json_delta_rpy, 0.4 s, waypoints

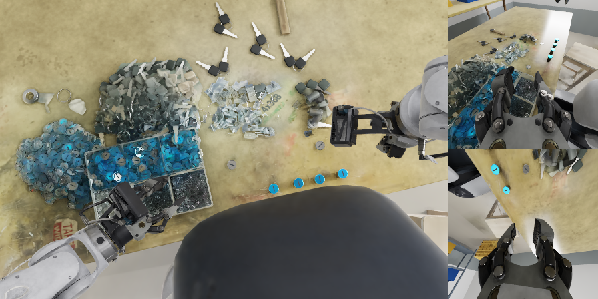R 284 -298 175, -1 -1 -100, 95 -30 0, 35. L 257 119 136, 47 -85 -25, -88 -48 0, 38. Camera 187 30 920, 17 -3 -99, -18 -98 0

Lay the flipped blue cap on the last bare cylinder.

{"right": {"position": {"x": 3.0, "y": -4.1, "z": 6.3}, "rotation": {"roll": 0.3, "pitch": -0.3, "yaw": -0.4}, "grip": 0.30}, "left": {"position": {"x": -0.1, "y": 0.1, "z": -0.2}, "grip": 0.32}}
